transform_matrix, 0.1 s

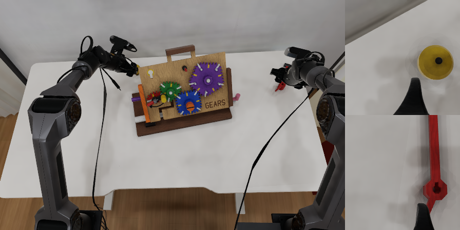R 513 -389 82, 38 -16 -91, -39 -92 0, 42. L 581 223 99, 46 -25 -85, -48 -88 0, 63. Camera 14 -10 873, 41 6 -91, 2 -100 -6
right matrix: 0.840 -0.390 0.378 0.513 -0.357 -0.921 -0.155 -0.389 0.409 -0.005 -0.913 0.082; gripper: 0.042
left matrix: 0.751 -0.477 0.456 0.581 -0.407 -0.879 -0.248 0.223 0.520 0.001 -0.854 0.099; gripper: 0.063

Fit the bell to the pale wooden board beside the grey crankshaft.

right matrix: 0.839 -0.390 0.378 0.513 -0.358 -0.921 -0.155 -0.389 0.409 -0.005 -0.913 0.082
left matrix: 0.759 -0.476 0.444 0.588 -0.411 -0.879 -0.240 0.222 0.505 0.000 -0.863 0.092; gripper: 0.064
